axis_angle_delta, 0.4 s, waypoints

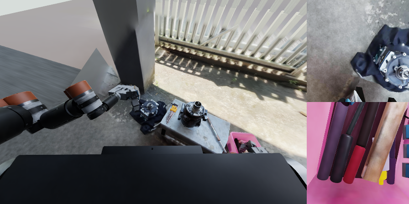R 282 -708 83, -9 18 -98, 48 87 11, 85, tips -101 -50 145, -127 -151 145, -101 -170 142, -72 -185 139. L 520 116 399, -32 -3 -95, 90 31 -31, 110, tips -103 46 145, -138 176 141, -109 192 140, -76 202 139. Base. Camera 129 -2 947, 61 -1 -79, -1 -100 0

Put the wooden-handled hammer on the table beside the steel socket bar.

right position: -0.1 -0.1 -1.3; gripper: 8.8; thumb: 0.0 0.0 0.0; index: 0.0 0.0 0.0; middle: 0.0 0.0 0.0; ring: 0.0 0.0 0.0
left position: 0.0 0.0 0.0; rotation: -0.14 0.99 0.03 0.3; gripper: 11.2; thumb: 0.0 0.1 0.0; index: 0.0 0.0 0.0; middle: 0.0 -0.1 0.0
base: 0.0 0.0 0.0
